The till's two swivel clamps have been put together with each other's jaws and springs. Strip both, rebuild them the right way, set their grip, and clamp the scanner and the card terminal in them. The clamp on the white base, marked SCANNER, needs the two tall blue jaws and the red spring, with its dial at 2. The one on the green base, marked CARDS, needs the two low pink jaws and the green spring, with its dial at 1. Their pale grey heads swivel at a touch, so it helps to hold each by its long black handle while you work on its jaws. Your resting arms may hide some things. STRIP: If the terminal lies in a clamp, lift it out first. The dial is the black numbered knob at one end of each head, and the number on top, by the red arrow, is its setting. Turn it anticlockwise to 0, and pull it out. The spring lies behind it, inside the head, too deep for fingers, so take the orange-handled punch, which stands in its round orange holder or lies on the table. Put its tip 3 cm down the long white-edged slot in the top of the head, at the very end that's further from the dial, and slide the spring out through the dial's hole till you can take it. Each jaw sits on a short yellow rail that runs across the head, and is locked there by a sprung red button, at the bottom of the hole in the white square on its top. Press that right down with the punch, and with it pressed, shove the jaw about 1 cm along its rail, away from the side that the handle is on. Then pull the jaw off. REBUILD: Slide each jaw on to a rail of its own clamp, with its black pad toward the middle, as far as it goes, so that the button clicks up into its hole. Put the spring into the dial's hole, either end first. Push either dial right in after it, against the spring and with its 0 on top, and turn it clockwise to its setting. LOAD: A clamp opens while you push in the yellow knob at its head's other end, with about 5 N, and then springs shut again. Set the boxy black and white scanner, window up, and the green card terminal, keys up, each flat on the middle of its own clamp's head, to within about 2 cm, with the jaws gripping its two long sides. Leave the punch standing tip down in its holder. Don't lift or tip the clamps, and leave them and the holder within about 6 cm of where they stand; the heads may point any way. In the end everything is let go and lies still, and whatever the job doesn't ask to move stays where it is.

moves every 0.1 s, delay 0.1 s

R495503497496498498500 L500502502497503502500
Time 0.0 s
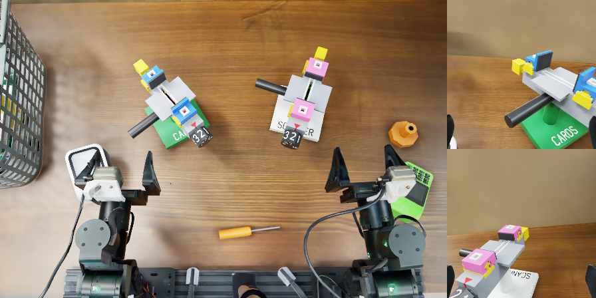C572 R565677306492499600599513508103 L448684307503507600600493498103

R490506495492496497500 L499504505494507503500
R482504490489492495500 L500507509490513506500
R479494487489490493500 L506503511488520508500
R478493486488489491500 L511496512489526510500
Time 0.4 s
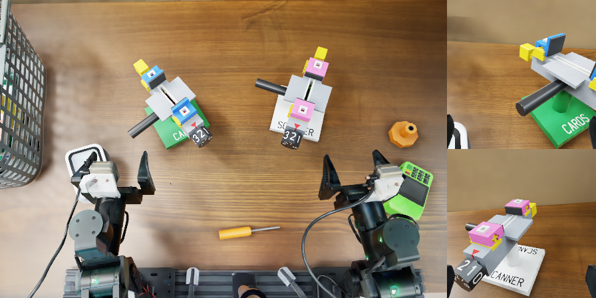C572 R559684303483516597598511515103 L444691309505522597600495496103

R478496487487490489500 L514489513491528511500
R479498487487490488500 L513488514492529511500
R480498488488490488500 L511488514493529512500
R482497489489490487500 L507489515493528512500
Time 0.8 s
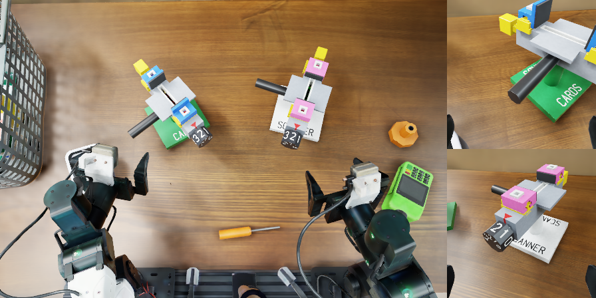C572 R549689297471541586595503531103 L446695312527544586596498471103

R481498490489490487500 L505489516495527513500
R481498490489489487500 L502489518496526513460
R480499491490489487500 L500490519496525513460
R480499491490489486500 L497492520496525513479
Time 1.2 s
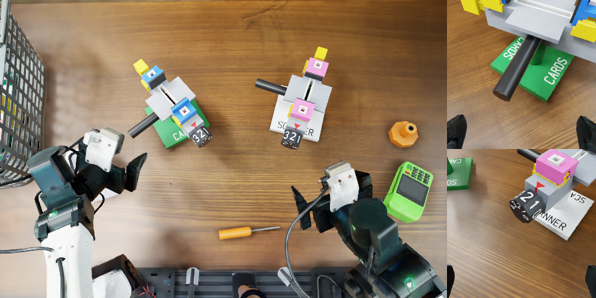C572 R543692292467558574590497543103 L447698314540559570588497452064

R479499490491488486500 L496492521496525513500
R479498491491488486500 L496493521496525513500
R478498492492487486500 L496496521496524512500
R477498492492486486500 L496497520498520512500
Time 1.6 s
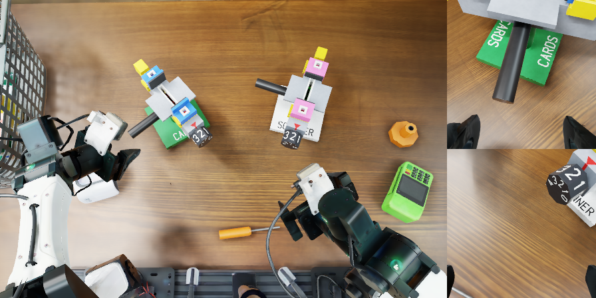C572 R536696287468575558581490558103 L446699317549572550575495434063

R476499492493486486500 L496498518499517510500
R476499491493485486461 L497496514501511507500
R475499492493485486461 L497495511503507505500
R475499492494485486482 L499495508503504503500
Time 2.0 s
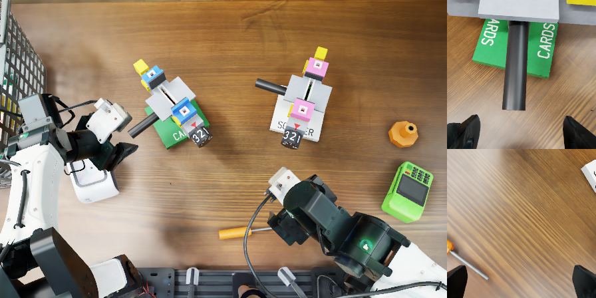C572 R529701282477589540566484573065 L445700320548577542567499425063

R474500492494484486500 L500494508503503501500
R475500491494484486500 L500494508503503501500
R474501491494483486500 L500494508503503500500
R473501491494483486500 L501495507
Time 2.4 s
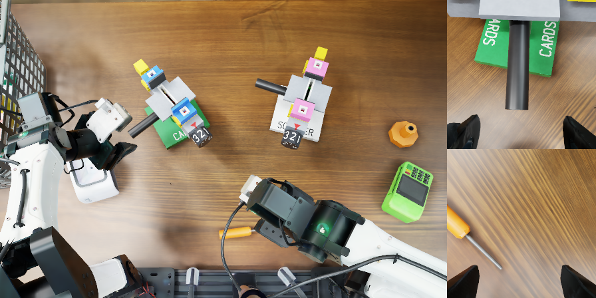C572 R523704278490596527549481585065 L444699321548577542565501424063

R473502490493483486500 L502497504
R472503490493482486500 L502498502
R472504489494482486500 L502498501
R472504489494482485500 L502498501
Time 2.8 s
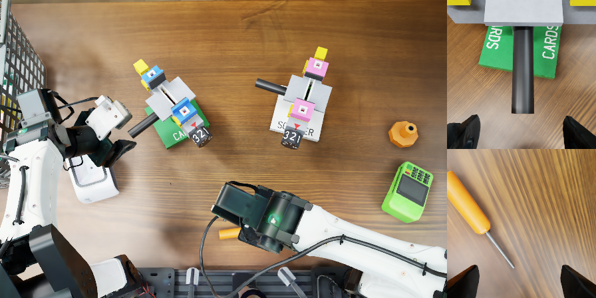C572 R517707275503598518533482593065 L444698322548577542564502424063

R473505489494482485500 L501499501
R473505490495482485500
R475505491495483487500
R480502494497487491500
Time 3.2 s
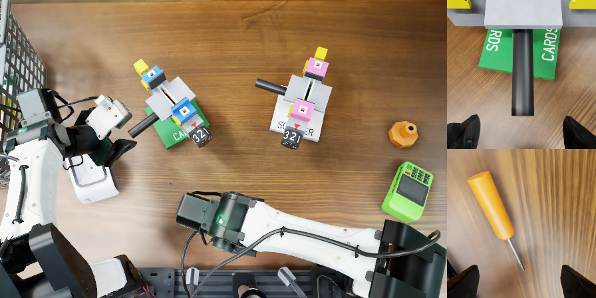C572 R510710271520597512512485598065 L445698322549576542564501423063

R483501496498489493500
R484500496499490493500
R484501497499490493500
R487502498499491493500
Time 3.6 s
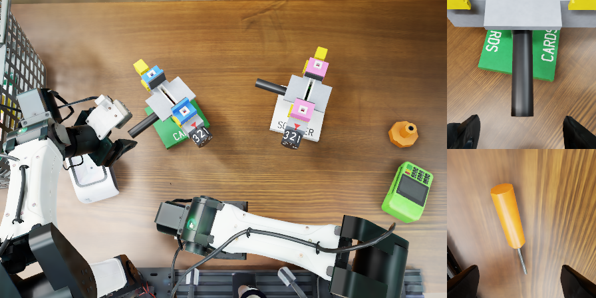C572 R506712269528595510501489599065 L445698322549576542564501423063

R489500499500492495500
R489500499500493496500
R489500498500492495500
R489501498500492495500
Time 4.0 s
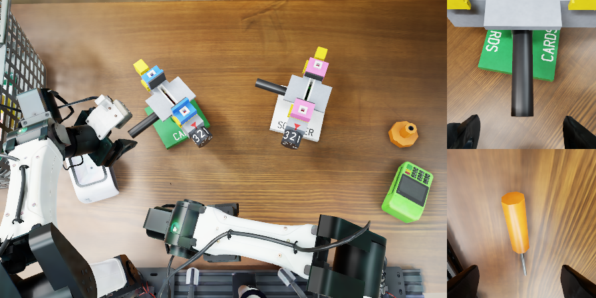C572 R504712268532594510496491599065 L445698322549576542564501423063

R491501499500494496500
R494499501501496498500
R495497502501497500500
R495497502501497500500
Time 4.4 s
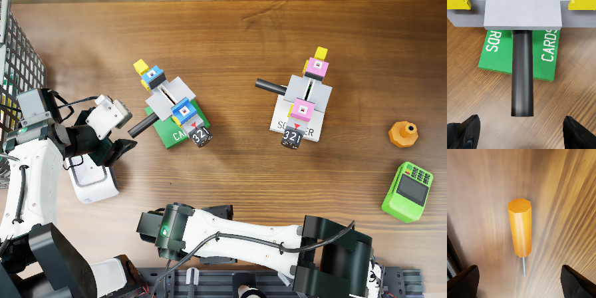C572 R503713268535593511492492599065 L445698322549576542564501423063

R495497502
R495497502
R497499501
hold
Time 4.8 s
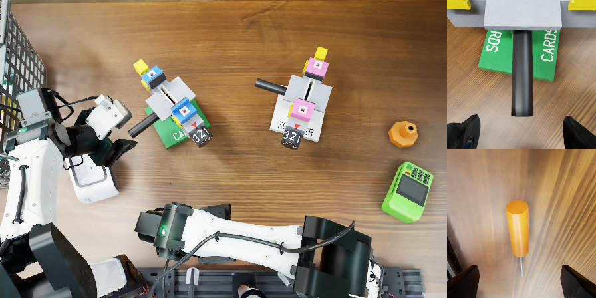C572 R502712268534593512490491599065 L445698322549576542564501423063

hold
hold
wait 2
R503505501499500497500 L505505503
R507511501499499494500 L509511507
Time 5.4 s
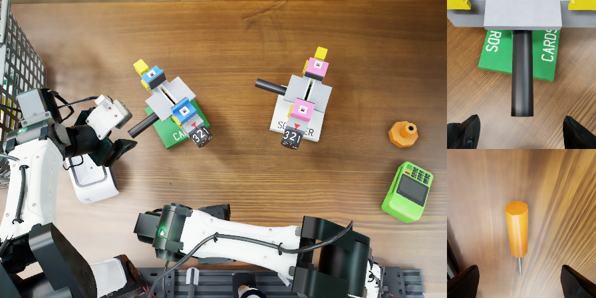C572 R502713268535593512489491599065 L445698322549576542564501423063

R510517502498499492500 L513516508500499499500
R512520503497499491500 L514522504498498498500
R513519503497499491500 L514525499495498498500
R512518503497500492500 L513525498494498498500
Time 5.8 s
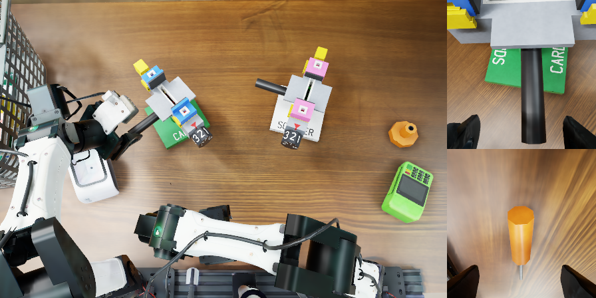C572 R504718268543590511486495599065 L448701327550574546563505423063

R510512503498500495500 L509520496494498499500
R510511503498501496500 L505516493495498499500
R510511503499501496500 L502513492495498500500
R510513503498502495500 L502512492496498500500
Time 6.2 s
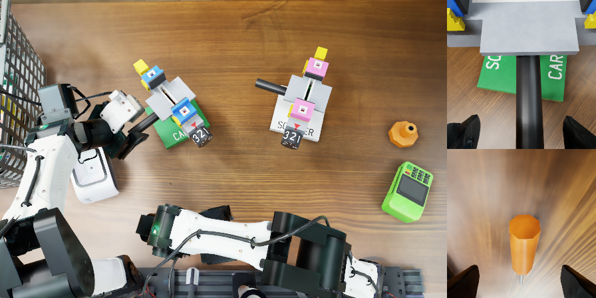C572 R505721268546588510485497599065 L450703328551574545563503423063

R510512503499502496500 L502511493496498500500
R509511503499502496500 L502511492496498501500
R508510503499501497500 L501508494497499501500
R509512503498501496500 L500505497
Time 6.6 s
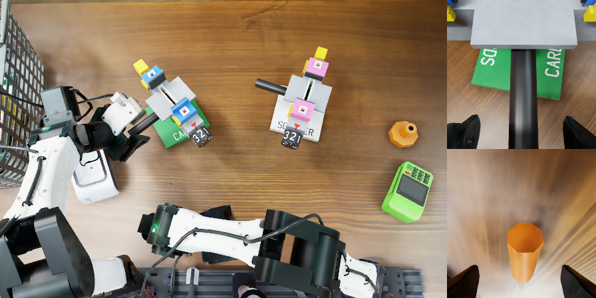C572 R506723269550586509485498599065 L451705327550575543564501423063

R509511503498501497500
R508509503499502498500
R507506502
R507506502
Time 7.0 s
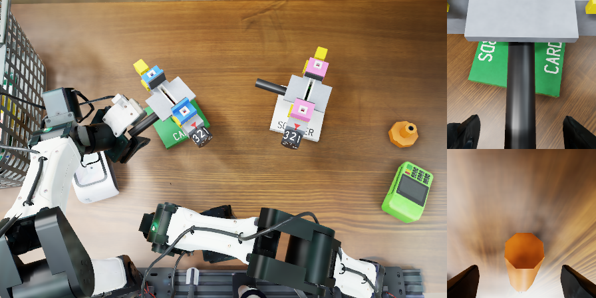C572 R507725269551586508485499599065 L450706326549576543565501424063

R507506502
R507505501
R507505502
R507504501
R505503500
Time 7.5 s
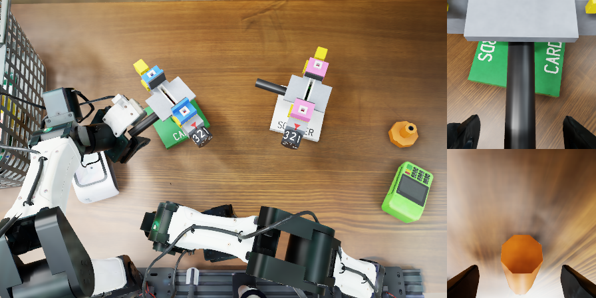C572 R508726269552585508486500599065 L450706326549576543565501424063

R502501499
hold
hold
hold
R500500500500500500460 L500500500500500500460
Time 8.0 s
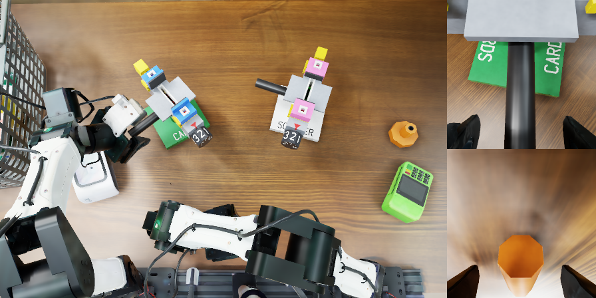C572 R508726269552585507486500599054 L450706326549576543565501424053

R500501499500500500460 L500500500500500500460
R500500499500500500464 L500500500500500500472
R500500500500500500482 L500500500500500500491
R500500500500500500488 L500500500500500500495
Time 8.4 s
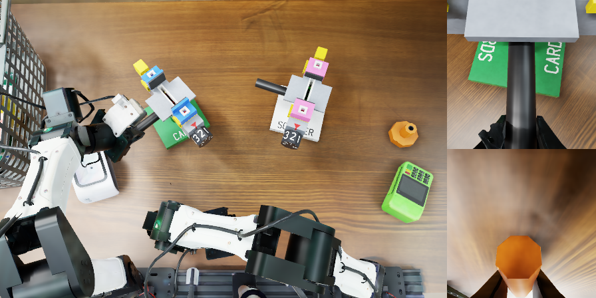C572 R508726269552585507486500599020 L450706326549576543565501424020

R500500500500500500488 L500500500500500500494
R500500500500500500488 L500500500500500500494
L500500500500500500504
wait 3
R500489500501500503490
R500478500503500507490
R499466500504500511490 L498500502500504500500
R495455501506500515490 L496500505500507500500
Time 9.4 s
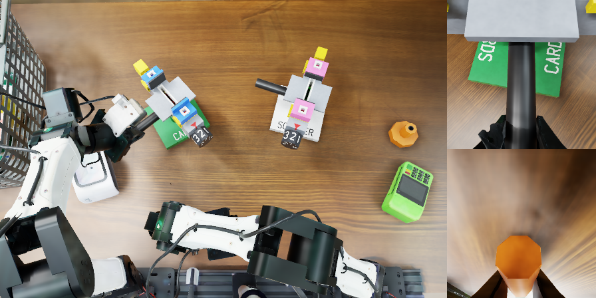C572 R509722269549587508486498599020 L450706327550576542564501423020

R493452502507500516490 L493499511501514500500
R497455502507500515490 L491499515501519500500
R500469501505500509490 L491499517502522500500
R501480501504500505490 L492499518503522499500
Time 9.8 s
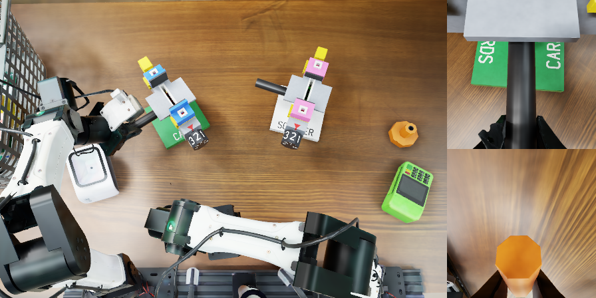C572 R508712270537592512488492599020 L448706330555577532551500414020

R501488500503500502490 L493499516504518499500
R501490500 L495499513504515499500
R501490500 L497499509503510498500
R500490500 L498499506503506498500
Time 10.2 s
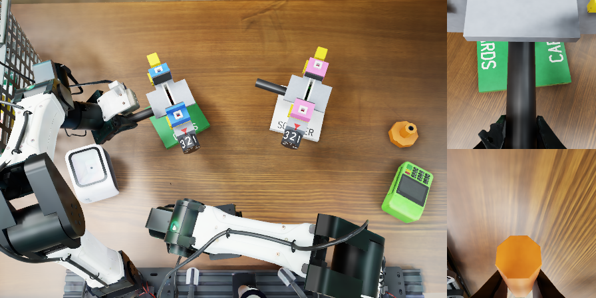C572 R508711270537592513488491599020 L446706333559577524537500407020

R499491500502499502490 L499499504503504498537
R499492500 L499499503502503498537
R499495500 L499498503502502498520
R499498500 L499496504
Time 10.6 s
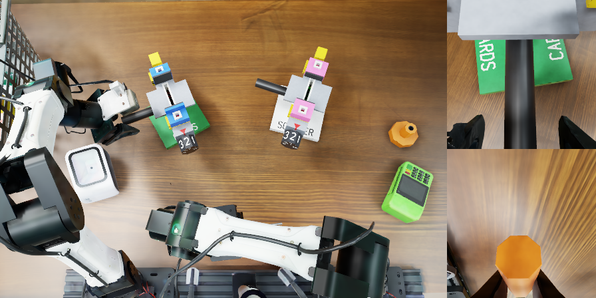C572 R508709270536592515488489599020 L446707333560577522534501406056

L499496505
L499496504
L498497502
L498498501
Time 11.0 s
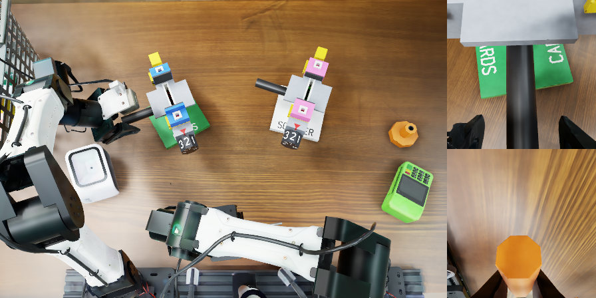C572 R508709270536592515488489599020 L447706334561576523533502406056

L494492499
L490488497
L489486498
L492489500
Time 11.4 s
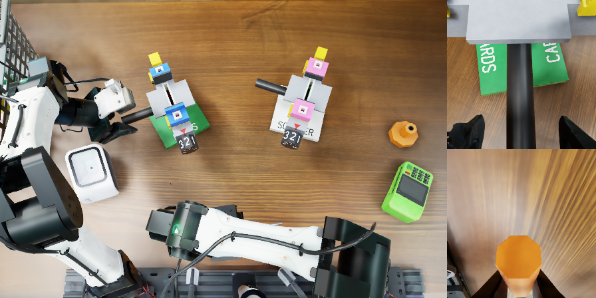C572 R508709270536592515488489599020 L445703333562576522534500406056

L494490500
L494490499
L493490499
L493490499
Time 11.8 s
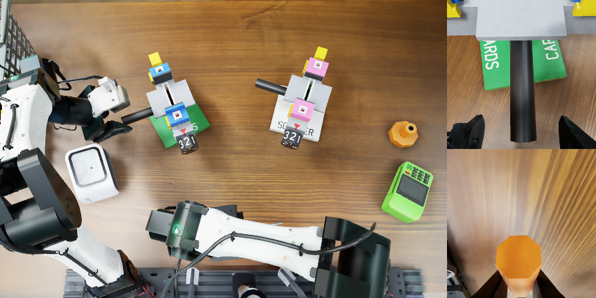C572 R508709270536592515488489599020 L443700332562575522534500406056

L494490498
L494490498
L495491499
L497493500
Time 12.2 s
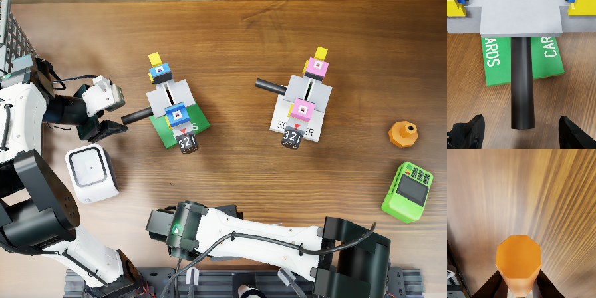C572 R508709270536592515488489599020 L441699332562575522534500406056

L498494500
L499495500
L499495500
L499496500
L499496500
L499496500
L499496500
L499496500
L499496500
L499496500
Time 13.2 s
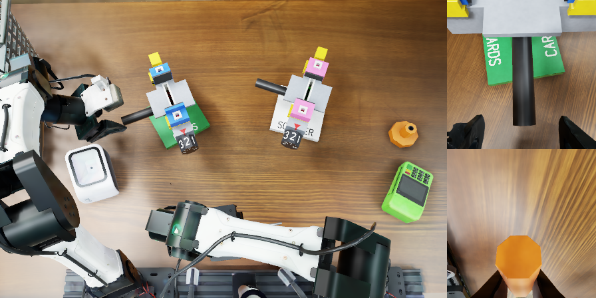C572 R508709270535592515488489599020 L441698332562575523534501406056

L500498500
hold
hold
hold
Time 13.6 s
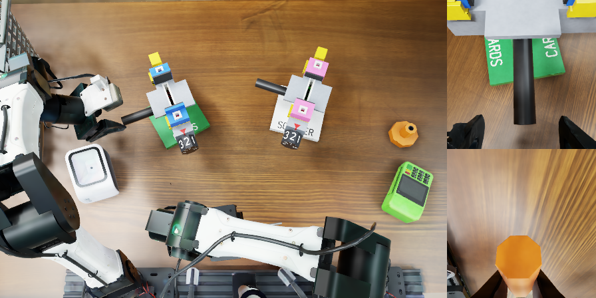C572 R508709270535592515488489599020 L441697332561575523534502406056

hold
R507498503501503504490 L499499493501496502510
R515496506503505507490 L499498487503492504510
R528492510506510512490 L501498473503486506505
R538490514507514515490 L503501463502482506500
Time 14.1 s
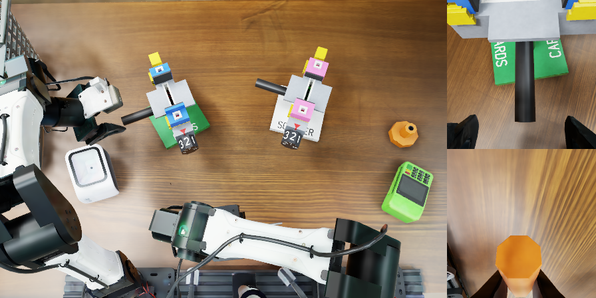C572 R510707270528594516491486599020 L441694330557576533538512408066

R544490516508516516490 L506504457501478506500
R544491517509516516490 L509506456500476506500
R545493516509516515490 L513509457499475506500
R544495516509516514490 L516511459499475506500
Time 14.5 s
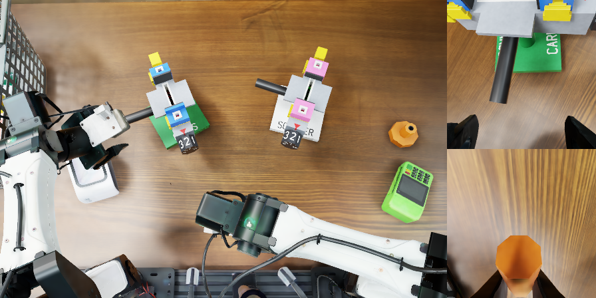C572 R523702275510597522512477597020 L443690317540575553554527421066

R544495516509516514490 L521514462499475505500
R543496516509515515490 L520516465499473505500
R543496515508515515490 L520518469499471506500
R542497514507513514490 L517519473499468506500
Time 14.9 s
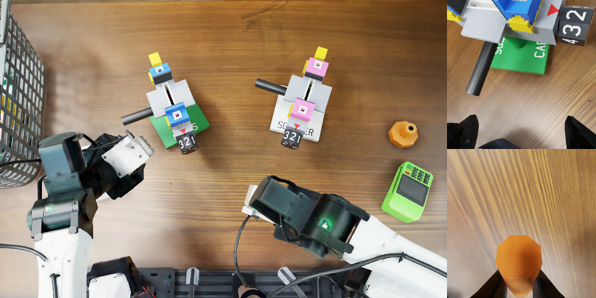C572 R537697281496594534536470588020 L455689305526571565564538433066

R540498512506512515490 L513520480500465507500
R538499511506510515490 L508518486503461509500
R536500510505509516490 L504517492505459510500
R533500510505507516490 L501513497509457512500
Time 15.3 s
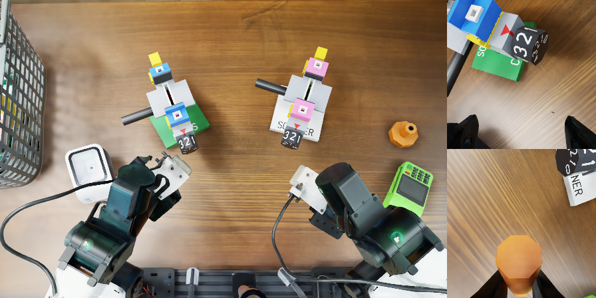C572 R554691288487586549563469571020 L470694296507573568572543446066

R530500509505505517490 L501509505513457512500
R526500509505503518490 L508496513520460510500
R522498510507502520490 L514489521524463507500
R519495512509500521490 L518490523525467506500
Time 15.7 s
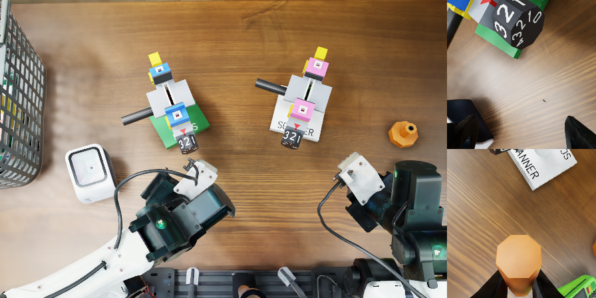C572 R567689291485581557578474557020 L473699296475570567576557469066

R518493514511500522490 L520492527525470505500
R519491516512500522490 L521495528524474506500
R521488518514502522490 L519497530523477506500
R523483519516504521490 L518499532523479506500
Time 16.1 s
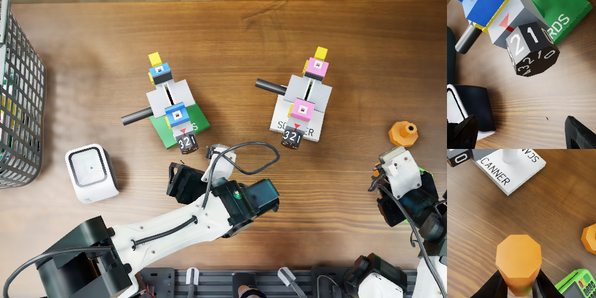C572 R578688294477572566588487545020 L479699303448556564573569499066

R524480521517504520490 L514500529521484504500
R523479521516504517490 L509501525518488503500
R516482518514502513490 L504499518514493502500
R511488517510500509490 L503499513511497502500
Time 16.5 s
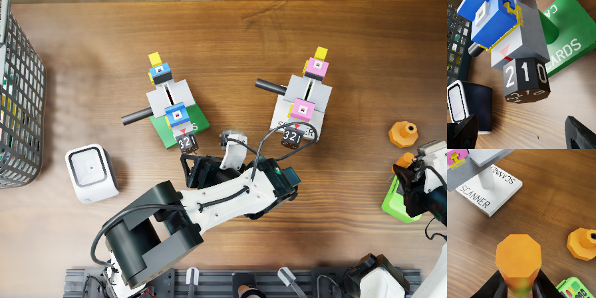C572 R587685300472560575593498536020 L483699310436547561569570519066

R510492517508500506490 L501500509508500503500
R510496516505500505490 L500501507506501505500
R506498512503500505490 L499501507505501505500
R505498510503500505490 L500501506504502506500
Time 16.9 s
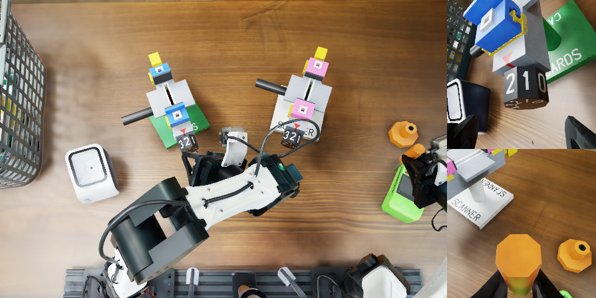C572 R591685304471556578594499535020 L483699310436546561570568523066

R505498510503500504490 L500501506504502506500
R504498511503499503490 L500501505503502505500
R504498511503499503490 L500500504502501503500
R504499510503499503490 L500499502
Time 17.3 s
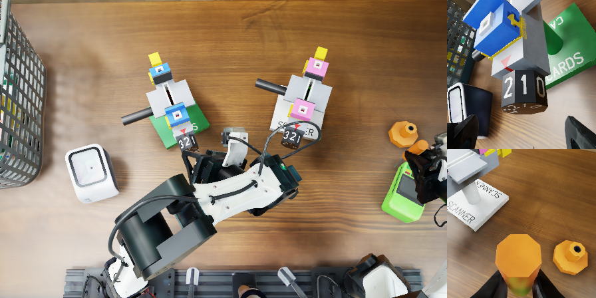C572 R593685306472555578594499535020 L483699312434541564567570524066

R504499509502499503490
R501498507502499503490
R500497506502499503490
R500497505503499502490
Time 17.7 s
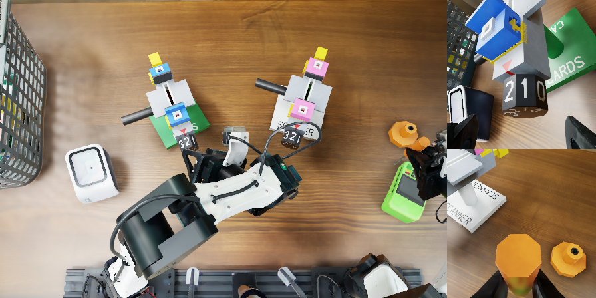C572 R594686307471555578594500535020 L483699312434540564567570525066

R500497504503499502490
R500497504502499502490
R499497503502499502490
R499497503502499502490
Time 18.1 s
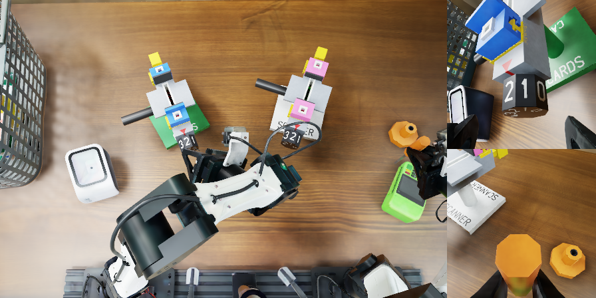C572 R594686308471555578594500535020 L483699312434540564567570524066

R499497502
R499498502
hold
hold
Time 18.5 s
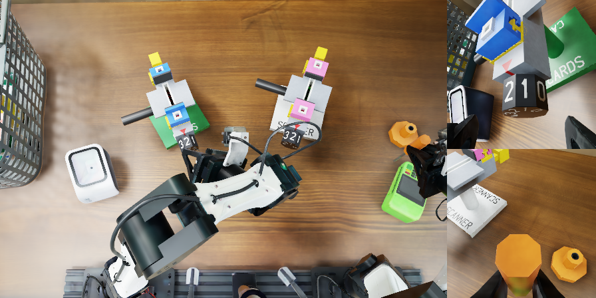C572 R594685308470553579593501536020 L483699312434540564567571524066

hold
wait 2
R506501507 L495504505
R511501515 L490507510500498501500
R514501519 L486510512500498502500
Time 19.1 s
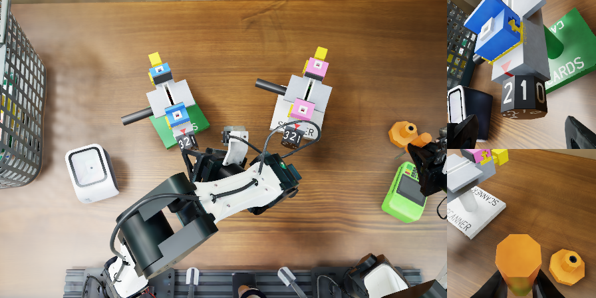C572 R596685311469552579593499536020 L483700314434541563567569526066

R514502520 L485511511499499504500
R515503520 L485511509499501505500
R516504519 L485510507498502506500
R517504519498502500490 L488506504498503506500
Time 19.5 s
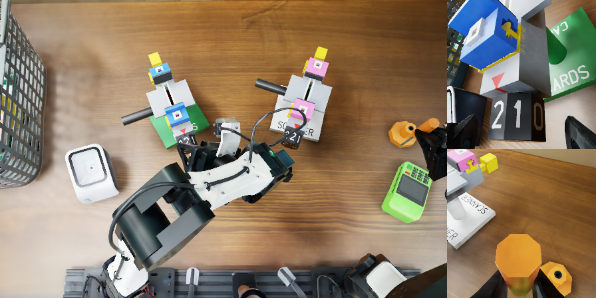C572 R601685319468551580593500537020 L479704318432542561568568529066

R518504520498502500490 L492502501498503506500
R517504519498502500490 L495500499499503505500
R515504517497502500490 L496500499500503504500
R512504512497502500490 L496500499500502504500
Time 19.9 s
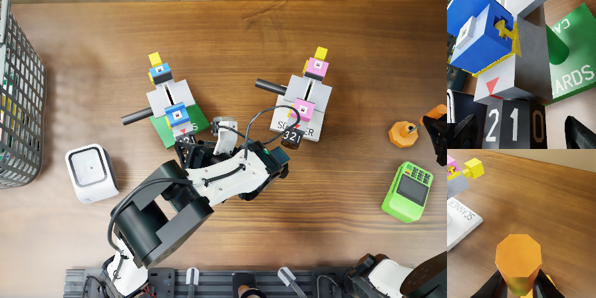C572 R605685325468551580593501537020 L478704319432541561567569527066

R511504510498502499490 L495499498500502504500
R510505509 L497499499501502503500
R509506508 L498499499
R508506507498502499490
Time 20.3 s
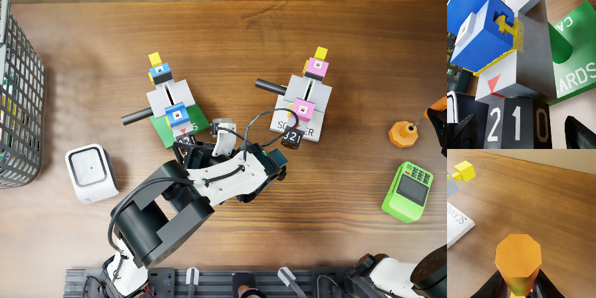C572 R608685329468551580593501537020 L477705318432539562564572526066

R507506504498502499490 L501498500
R505508502498502499490
R504510501
R503511500497501499490
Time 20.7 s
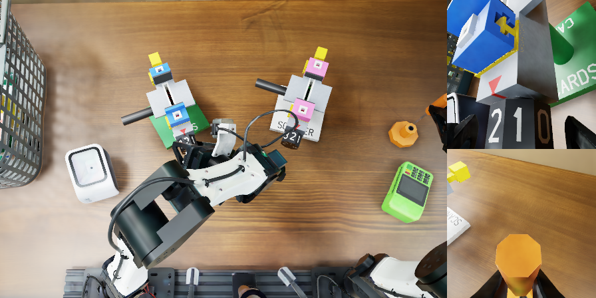C572 R609685331469551580593499537020 L477705318432538562564572526066

R502512498497501500490
R502510498497501500490
R501508497497501500490
R501508497
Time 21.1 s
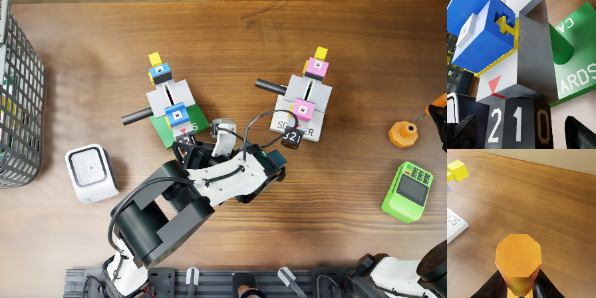C572 R609686331468551580593500537020 L477705318432538562564572526066

R501508497
R502508497
R501507498
R501506498
R500504498
R499503498
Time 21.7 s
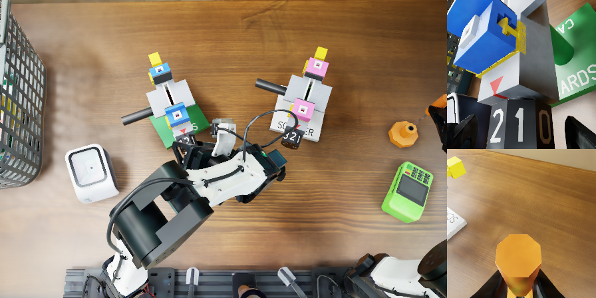C572 R610688331469553579593501536020 L477704318432538562564572526066

R499503498
R499502499
R499502499
R499502499
R499502499
R499502499
R499502499
R499502499
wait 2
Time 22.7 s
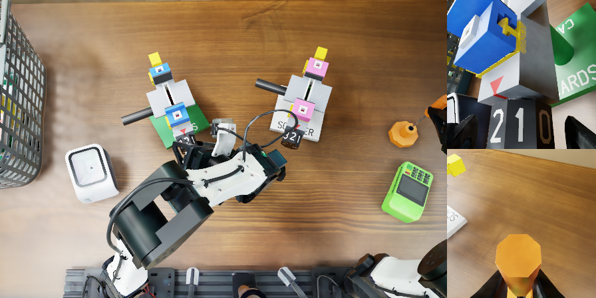C572 R610688330469553579593501536020 L477704318432538562564572526066

hold
R500504500 L500500500500500500460
R500507500 L500500500500500500460
R500506500 L500500500500500500479
R501502501 L500500500500500500485
